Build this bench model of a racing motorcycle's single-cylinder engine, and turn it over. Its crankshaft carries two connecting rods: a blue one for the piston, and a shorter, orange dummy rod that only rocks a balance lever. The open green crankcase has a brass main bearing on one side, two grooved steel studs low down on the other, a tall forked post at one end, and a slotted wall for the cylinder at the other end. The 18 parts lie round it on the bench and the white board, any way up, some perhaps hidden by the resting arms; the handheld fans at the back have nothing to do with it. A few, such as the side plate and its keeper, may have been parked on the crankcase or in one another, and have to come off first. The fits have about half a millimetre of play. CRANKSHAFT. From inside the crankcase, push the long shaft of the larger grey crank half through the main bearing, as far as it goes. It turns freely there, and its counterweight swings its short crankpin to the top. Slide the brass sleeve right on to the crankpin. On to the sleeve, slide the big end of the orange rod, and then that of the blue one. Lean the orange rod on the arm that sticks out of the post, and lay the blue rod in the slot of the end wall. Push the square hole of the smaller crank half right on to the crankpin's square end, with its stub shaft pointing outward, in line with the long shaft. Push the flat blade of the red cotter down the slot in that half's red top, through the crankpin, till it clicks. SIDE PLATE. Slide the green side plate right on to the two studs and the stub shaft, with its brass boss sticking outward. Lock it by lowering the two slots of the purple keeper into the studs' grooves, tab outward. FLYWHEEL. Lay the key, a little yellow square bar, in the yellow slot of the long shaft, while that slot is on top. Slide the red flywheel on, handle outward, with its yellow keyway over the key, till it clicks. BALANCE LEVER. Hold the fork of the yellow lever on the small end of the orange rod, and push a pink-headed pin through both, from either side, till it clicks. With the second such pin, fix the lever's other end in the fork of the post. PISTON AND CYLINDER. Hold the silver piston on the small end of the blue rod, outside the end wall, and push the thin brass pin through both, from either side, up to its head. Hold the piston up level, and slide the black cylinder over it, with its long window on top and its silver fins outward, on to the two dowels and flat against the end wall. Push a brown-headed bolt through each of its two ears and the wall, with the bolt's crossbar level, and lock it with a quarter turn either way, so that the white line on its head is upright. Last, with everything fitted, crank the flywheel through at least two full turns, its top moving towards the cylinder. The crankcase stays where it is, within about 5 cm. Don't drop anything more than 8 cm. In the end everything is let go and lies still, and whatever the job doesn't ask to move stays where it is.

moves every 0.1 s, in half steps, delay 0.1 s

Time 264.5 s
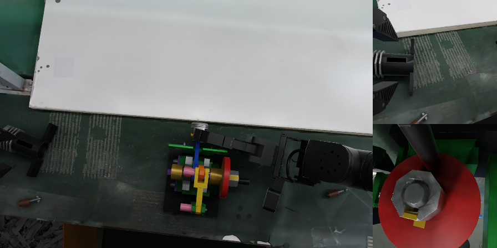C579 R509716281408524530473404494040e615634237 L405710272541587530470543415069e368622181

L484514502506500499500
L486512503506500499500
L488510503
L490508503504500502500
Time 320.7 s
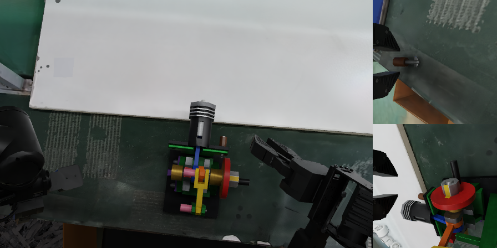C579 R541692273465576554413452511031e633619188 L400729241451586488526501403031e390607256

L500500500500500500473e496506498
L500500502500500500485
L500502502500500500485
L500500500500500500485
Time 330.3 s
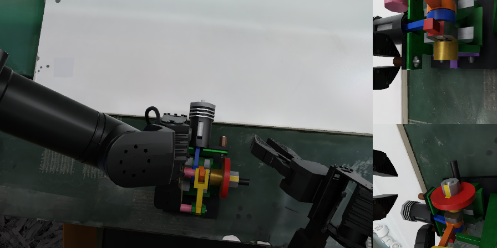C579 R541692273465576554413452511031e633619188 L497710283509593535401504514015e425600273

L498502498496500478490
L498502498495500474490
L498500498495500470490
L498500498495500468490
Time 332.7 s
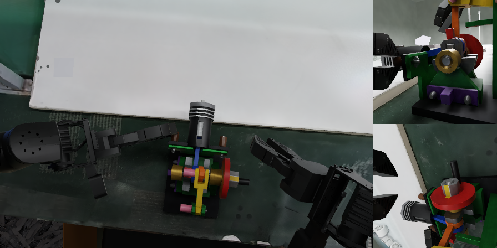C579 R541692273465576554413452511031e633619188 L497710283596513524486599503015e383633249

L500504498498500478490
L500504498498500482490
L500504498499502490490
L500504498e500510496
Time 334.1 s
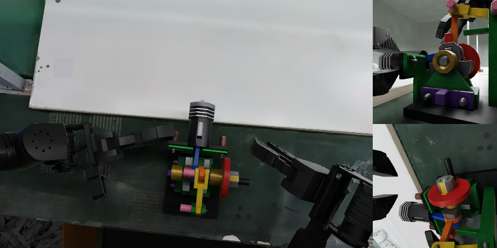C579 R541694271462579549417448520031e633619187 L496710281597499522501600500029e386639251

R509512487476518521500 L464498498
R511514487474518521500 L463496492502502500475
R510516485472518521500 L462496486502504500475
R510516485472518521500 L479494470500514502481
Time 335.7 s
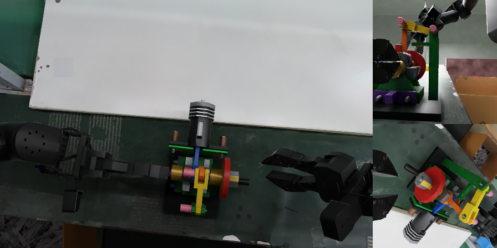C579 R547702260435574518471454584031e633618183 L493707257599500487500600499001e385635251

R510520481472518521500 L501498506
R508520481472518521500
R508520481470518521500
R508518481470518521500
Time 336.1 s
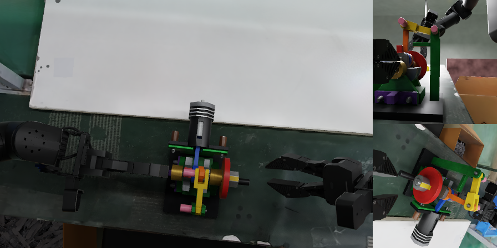C579 R548705257426566514489468594031e633619183 L493706258599500487500600499001e385635251

R508520479472518521500
R508520479472516521500
R508522479470516519500
R498520486479512514500
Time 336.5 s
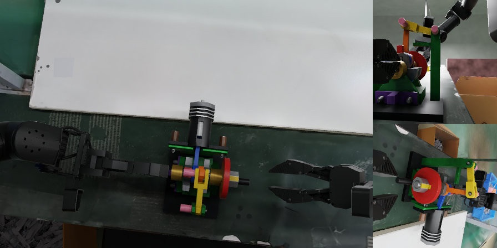C579 R550708254418556512505486599031e633621185 L493706258599500487500600500001e385634251

R491518489487506507500
R487514493492504505500
R489512495494504505500
R489510495494504505500
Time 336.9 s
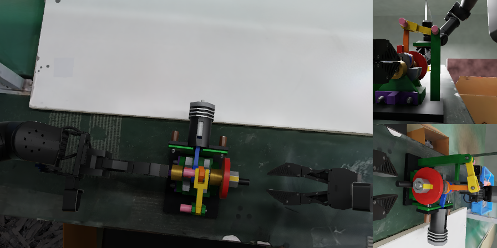C579 R548711252416552511510495599031e633622187 L493706258599500487500600500001e385634251

R489510495494502505500
R489510495494502505500
R494510497494502503500
R496506496
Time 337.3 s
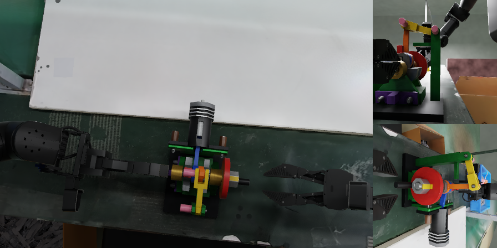C579 R547712252414550511512499599031e633624188 L493706258599500487500600500001e385634251

R498504498
hold
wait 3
L504500500
L506502499
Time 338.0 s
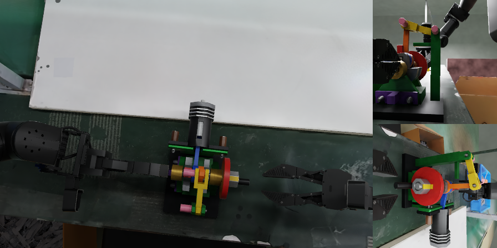C579 R546713252414550511513500599031e633624189 L493706258599500487500600500001e385635251

L508500497
L510502495
L510500495
L510500495
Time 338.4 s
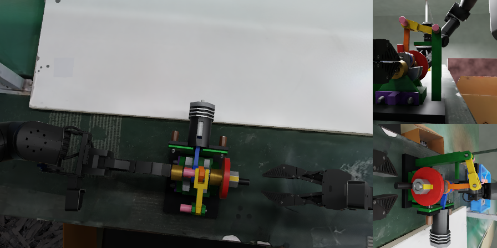C579 R546713252414550511513500599031e633624189 L494707259599500488500600500001e386635251

L510500497
L510500497
L506500495
L500500500
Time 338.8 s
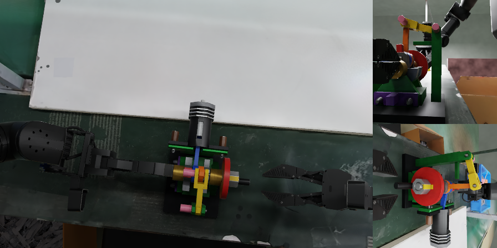C579 R546713252414550511513500599031e633624189 L495707259599500488500600500001e386635252

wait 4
R478512500 L490500499
R456526503 L478500502
R450526499 L452500507500498500538
R456522501 L437502509500498500538
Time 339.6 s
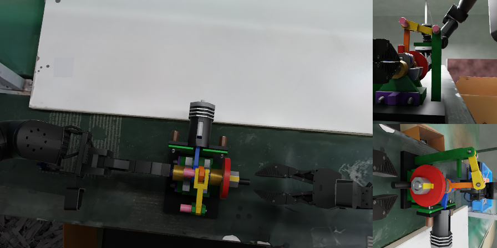C579 R541716253414550512513500599031e632627192 L492706259599500487500600500005e385634251

R472514501 L433504509500498502540
R482508500 L443502508500500502532
R490504501 L452500507500500500521
R492504501 L462502506500500500511e486502479
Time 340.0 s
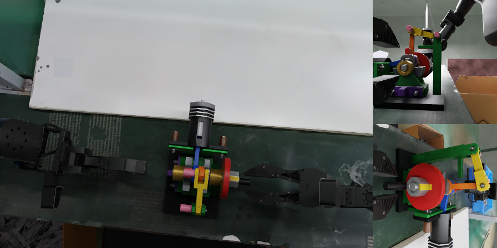C579 R536719253414550511513500599031e632630196 L480706260599500487500600500052e381633247

R496502500500500500468 L470502503e488504481
R498500498500500500468 L476500505
R500500500500500500476 L480500502
R500500500500500500485 L482500502
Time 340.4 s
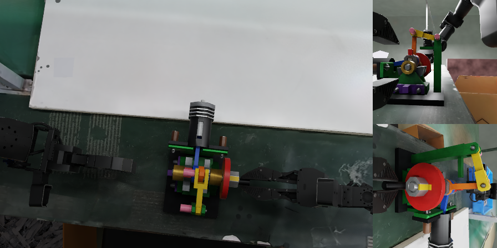C579 R535719253414550511513500599015e632630196 L475706261599500487500600500059e379633244

R500500500500500500485 L486500502
R500500500500500500485 L488502501
L486502502
L486502500
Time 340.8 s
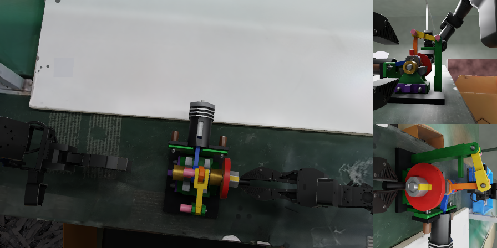C579 R535719253414550511513500599015e632630196 L472706262599500487500600500059e379633243

L490500499
L494500499
hold
hold
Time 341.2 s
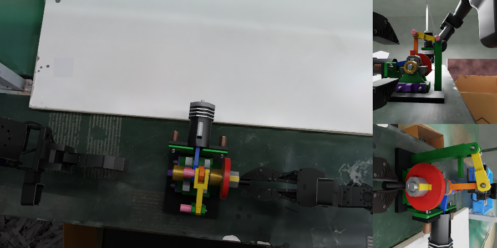C579 R535719253414550511513500599015e632630196 L471706262599500487500600500059e379632243

hold
R499498488
R497494476
R497490470
R497486472
R497482476
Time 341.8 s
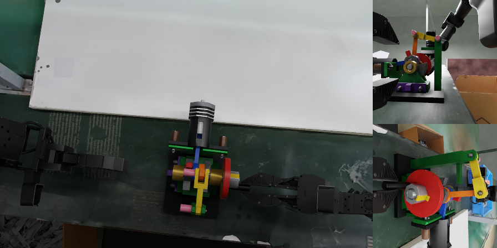C579 R535718249414550511513500599015e632628193 L471706262599500487500600500059e378632243

R496478478
R496474482
R497470486
R497468494
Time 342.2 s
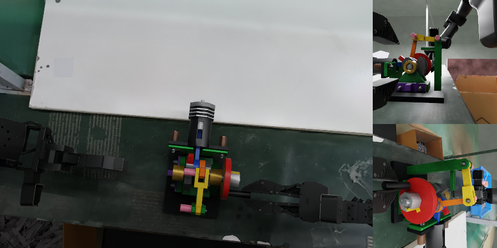C579 R535714246414550511514501599015e633625189 L471706262599500487500600500059e378632243

R498468498
R498468504
R499466508
R500468516
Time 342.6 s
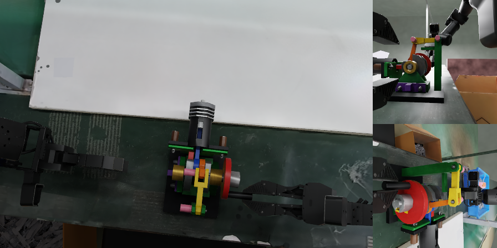C579 R535709245414551511513501599015e633622186 L471706262599500487500600500059e378632243

R500470520
R501474526
R501476530
R502482534
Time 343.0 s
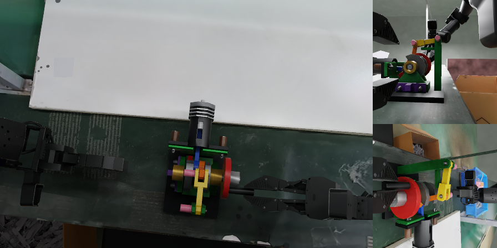C579 R535704248414550510512502599015e633621185 L471706262599500487500600500059e378632243

R504488536
R506496538
R506500538
R508508535
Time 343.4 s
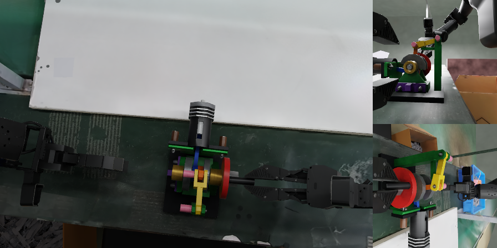C579 R535702254414550510512501599015e633622188 L471706262599500487500600500059e378632243

R507514531
R507518525
R506522521
R504526518
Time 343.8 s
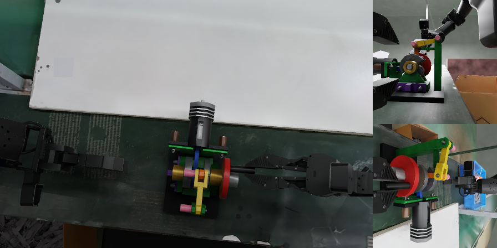C579 R536705259414550511513500599015e633625192 L471706262599500487500600500059e378632243

R503528514
R503530506
R500530502
R500530496
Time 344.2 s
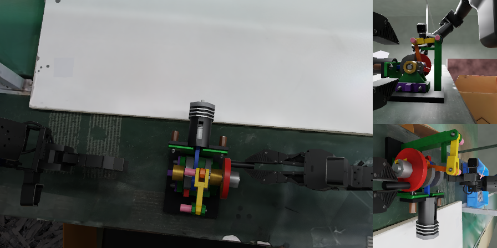C579 R537710262414550511513500599015e632628196 L471706262599500487500600500059e378632243

R499528492
R498526486
R498526482
R498522478
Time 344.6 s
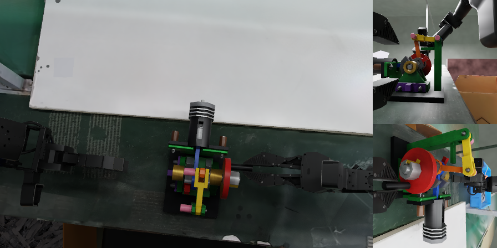C579 R537715260414550511513500599015e632630198 L471706262599500487500600500059e378632243

R495520476
R495514472
R495510470
R497504472
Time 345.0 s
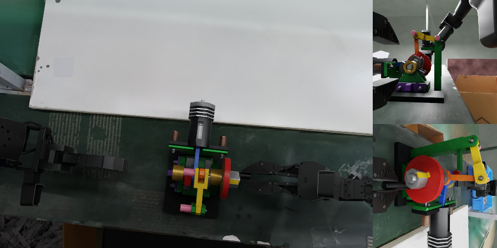C579 R536719256414550511513500599015e632630197 L471706262599500487500600500059e378632243

R497500476
R498498480
R498500486
R499498488
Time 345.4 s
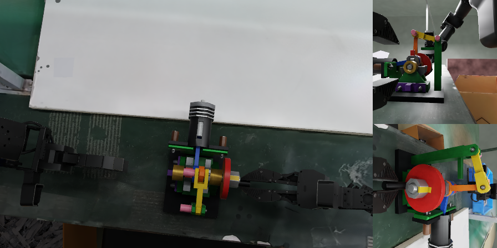C579 R535719252414550511513500599015e632630195 L471706262599500487500600500059e378632243

R498496486
R498494484
R498494484
R499496490
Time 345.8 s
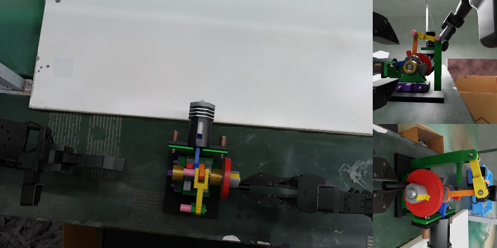C579 R535718250414550511513500599015e632629194 L471706262599500487500600500059e378632243

R499498494
hold
hold
hold
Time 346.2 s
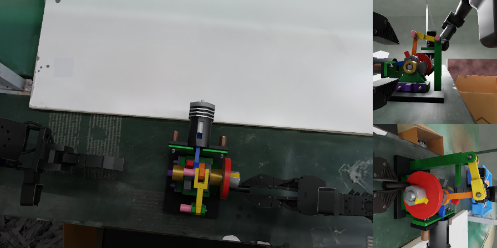C579 R535718249414550511513500599015e632628193 L471706262599500487500600500059e378632243

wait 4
R499494490
R496486482
R496478480
R496474482
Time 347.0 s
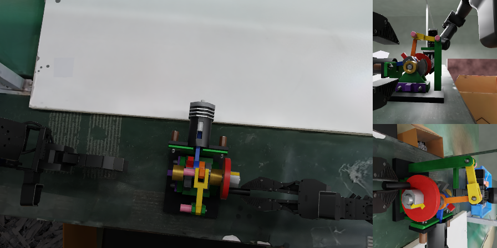C579 R535716247414550511513500599015e632627191 L471706262599500487500600500059e378632243

R499472488
R499470494
R500470500
R500470504
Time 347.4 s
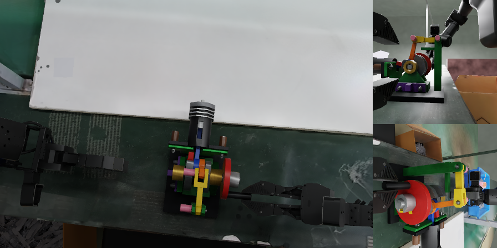C579 R534711245414550511513500599015e633623187 L471706262599500487500600500059e378632243

R501470510
R500470516
R500472522
R503474526
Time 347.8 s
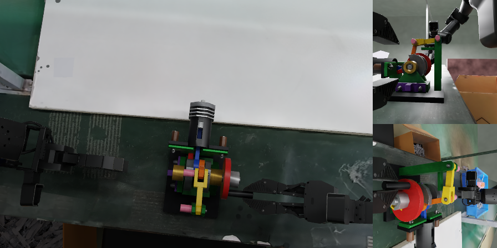C579 R535706246414551510513501599015e633621185 L471706262599500487500600500059e378632243

R503478532
R504482538
R504488540
R505494542
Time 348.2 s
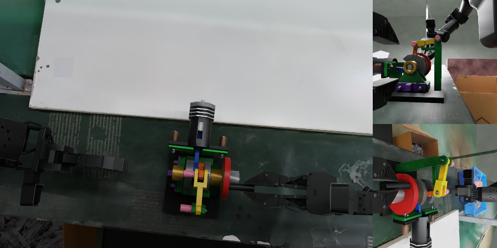C579 R535703250414550510512502599015e633621186 L471706262599500487500600500059e378632243

R507502542
R508510539
R508516533
R507522527
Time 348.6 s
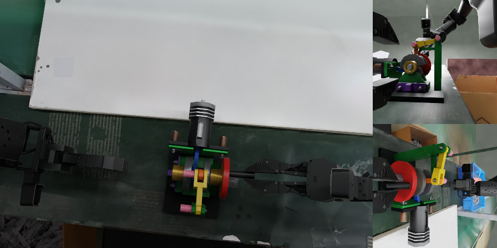C579 R535703257414549511512500599015e633623190 L471706262599500487500600500059e378632243

R506526521
R506530517
R503530512
R503532506
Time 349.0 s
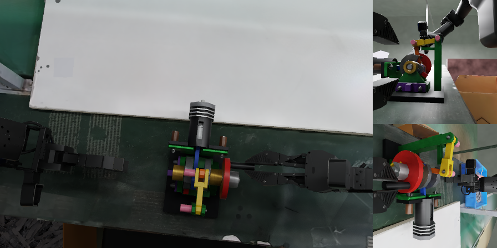C579 R536708261414550511513500599015e632626194 L471706262599500487500600500059e378632243

R500532500
R500532496
R499528490
R498526486
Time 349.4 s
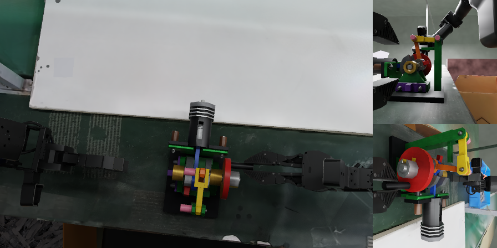C579 R537714261414550511513500599015e632629197 L471706262599500487500600500059e378632243

R496522482
R496520478
R495514476
R495512476
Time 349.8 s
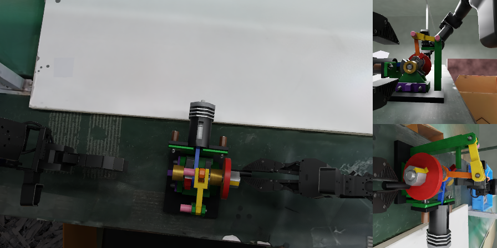C579 R536718257414550511513500599015e632630197 L471706262599500487500600500059e378632243

R495506474
R495502472
R497498474
R498496478
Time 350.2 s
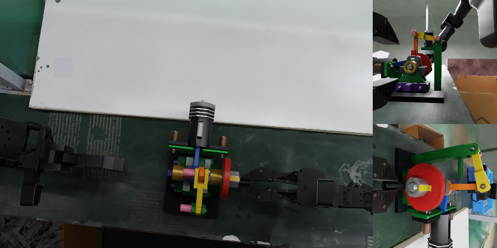C579 R535719252414550511513500599015e632630196 L471706262599500487500600500059e378632243

R498496482
R499498488
R498492486
R498486480
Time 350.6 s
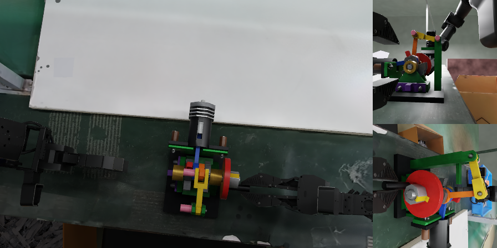C579 R535718249414550511513500599015e632628193 L471706262599500487500600500059e378632243

R498490484
R497496494
hold
hold
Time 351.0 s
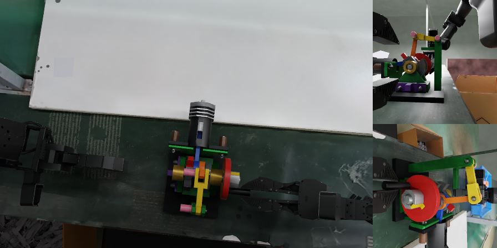C579 R535716247414550511513500599015e632627192 L471706262599500487500600500059e378632243

hold
R498500498500500500519
R500500498500500500519
R500500500500500500517
R500498504500500500508
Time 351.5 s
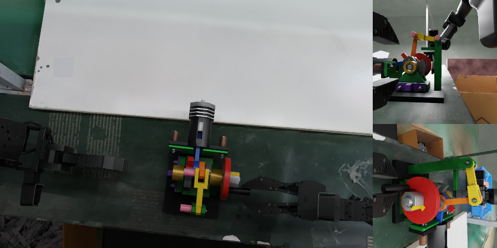C579 R535717246414550511513500599028e632627191 L471706262599500487500600500059e378632243

R500498504
R501498506
R501498506
hold
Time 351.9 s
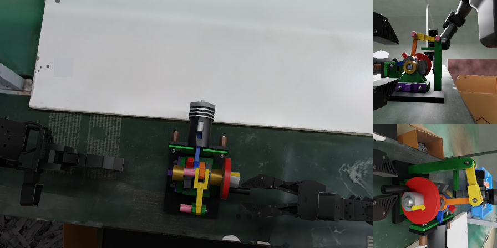C579 R535716246414550511513501599033e632627191 L471706262599500487500600500059e378632243

R512494501
R522488498
R538480498500502500511
R546474495500502500511
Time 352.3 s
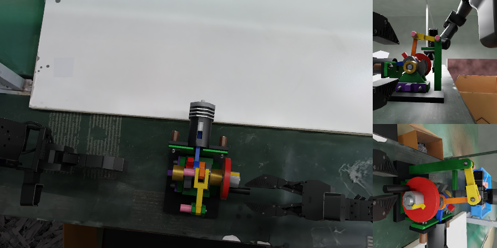C579 R537715246414550510512501599034e633625189 L471706262599500487500600500059e378632243

R564468495502502500524
R574462494502500500519
R576462496500502498514
R570462496500502498506
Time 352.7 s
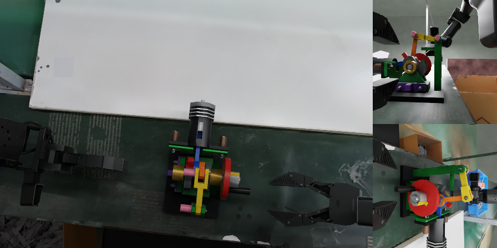C579 R549708244414549510512501599056e633619182 L471706262599500487500600500059e378632243

R540478498
R516494502
hold
hold
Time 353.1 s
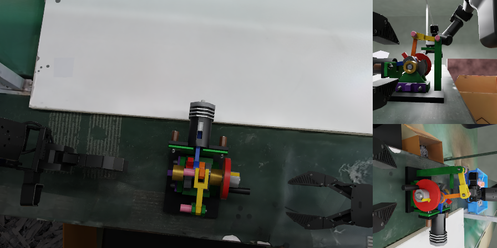C579 R556704244414550511513501599059e632615178 L471706262599500487500600500059e378632243

hold
hold
hold
hold
